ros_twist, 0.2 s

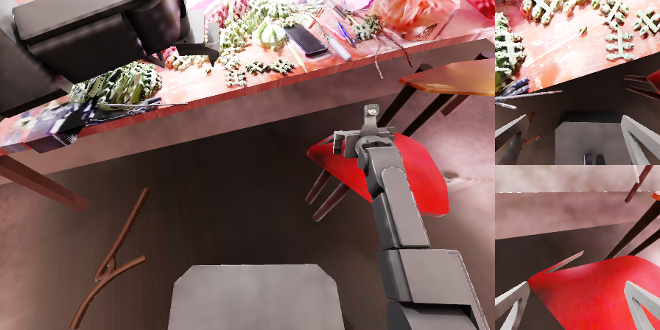R 608 -289 -80, 84 -12 -53, -4 -98 17, 100. L 629 148 140, 33 1 -94, 2 -100 0, 99. Base. Camera 217 27 428, 49 0 -87, -1 -100 0

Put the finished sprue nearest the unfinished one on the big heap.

right_twist: {linear: {x: 0.000, y: 0.000, z: 0.000}, angular: {x: 0.00, y: 0.00, z: 0.00}}
right_gripper: {position: 0.099}
left_twist: {linear: {x: 0.000, y: 0.000, z: 0.000}, angular: {x: 0.00, y: 0.00, z: 0.00}}
left_gripper: {position: 0.099}
cmd_vel: {linear: {x: 0.052, y: 0.003}, angular: {z: -0.02}}
